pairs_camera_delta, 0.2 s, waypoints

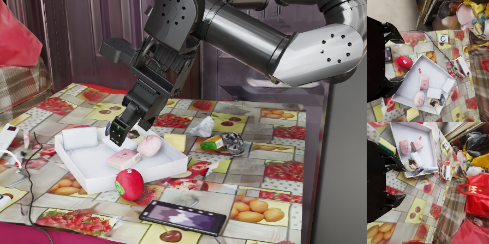R -98 -129 1351, -63 76 15, -22 -36 91, 66. L -113 31 966, -40 77 50, 47 -29 83, 94. Camera 510, 1 -94 -35

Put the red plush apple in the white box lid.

R: position x=+12 y=-24 z=+65 rotation rx=-0.8 ry=+10.1 rz=+5.2 grip=+1 | L: position x=+8 y=+31 z=+6 rotation rx=-2.3 ry=+2.4 rz=-3.8 grip=+1
